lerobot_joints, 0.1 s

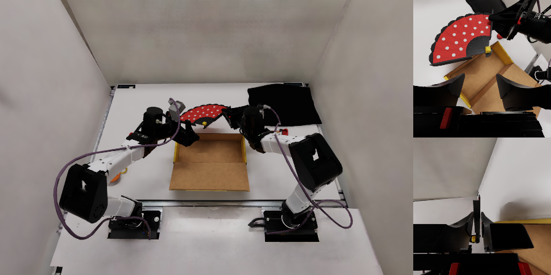R joints 27 95 47 32 5 84, 423 -65 177, 89 35 -29, -21 -23 -95, 15. L joints -21 76 45 2 25 -7, 319 93 173, 58 -69 -43, -63 -72 31, 86. Camera -209 2 946, 54 2 -84, 1 -100 -2
{"right_j1.pos": 27.2, "right_j2.pos": 95.4, "right_j3.pos": 46.7, "right_j4.pos": 31.7, "right_j5.pos": 5.2, "right_j6.pos": 84.4, "right_grip.pos": 17, "left_j1.pos": -21.4, "left_j2.pos": 75.6, "left_j3.pos": 44.8, "left_j4.pos": 1.8, "left_j5.pos": 25.2, "left_j6.pos": -7.0, "left_grip.pos": 99}

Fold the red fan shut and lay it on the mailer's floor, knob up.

{"right_j1.pos": 27.2, "right_j2.pos": 95.4, "right_j3.pos": 46.7, "right_j4.pos": 31.7, "right_j5.pos": 5.3, "right_j6.pos": 84.4, "right_grip.pos": 0, "left_j1.pos": -21.4, "left_j2.pos": 75.6, "left_j3.pos": 44.8, "left_j4.pos": 1.8, "left_j5.pos": 25.2, "left_j6.pos": -7.0, "left_grip.pos": 100}
